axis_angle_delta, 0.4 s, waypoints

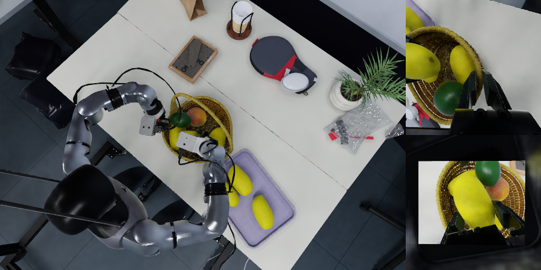R 322 -28 100, 12 58 -80, 88 31 36, 56. L 284 86 74, -13 -43 -89, -43 84 -34, 11. Camera 146 -216 1075, 20 18 -96, 65 -76 0

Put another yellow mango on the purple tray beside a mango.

right position: -3.5 -9.7 3.5; rotation: -0.33 0.12 -0.93 15.8; gripper: 1.6
left position: 0.0 0.0 0.0; gripper: 0.0
